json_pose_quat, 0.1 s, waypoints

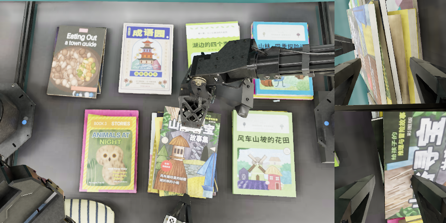R 22 -44 74, -12 2 -99, -98 13 12, 40. L -200 -27 61, 85 -37 -37, -34 13 -93, 53. Camera -169 0 809, 25 2 -97, 2 -100 -2
{"right": {"position": [0.022, -0.044, 0.074], "rotation": [0.039, 0.656, -0.752, -0.049], "gripper": 0.040}, "left": {"position": [-0.200, -0.027, 0.061], "rotation": [0.305, -0.459, 0.688, -0.472], "gripper": 0.053}}

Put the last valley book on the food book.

{"right": {"position": [-0.010, -0.041, 0.074], "rotation": [0.046, 0.656, -0.752, -0.050]}, "left": {"position": [-0.201, -0.027, 0.061], "gripper": 0.054}}
